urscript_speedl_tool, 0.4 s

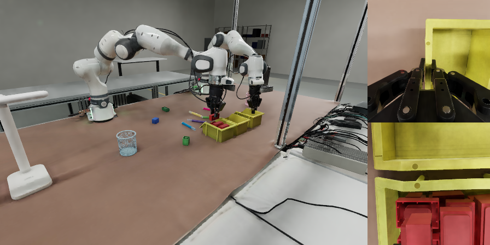R 173 384 1008, -1 100 0, 61 1 -79, 23. L 465 433 1186, 4 99 -16, -79 -7 -61, 10. Camera 505, 0 40 92, 100 0 0

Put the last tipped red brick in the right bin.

speedl(in_tool([-0.004, -0.002, 0.025, 0.01, 0.00, 0.00]), a=5) # right
rq_move(145) # right
speedl(in_tool([0.000, 0.000, 0.000, 0.00, 0.00, 0.00]), a=5) # left
rq_move(254) # left
